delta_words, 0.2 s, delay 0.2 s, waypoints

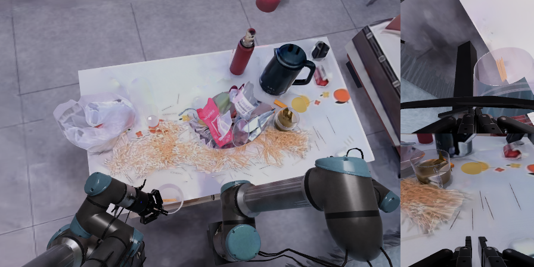R 688 1181 296, -22 71 67, 95 1 30, 13. L -42 1112 62, 67 71 -23, 33 0 94, 4. Camera 1236, 8 94 32, 100 -9 0

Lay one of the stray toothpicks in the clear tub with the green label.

R left 2 down 4 away 7 tipaway 0 open 1 L right 4 up 3 away 5 tipaway 0 close 4
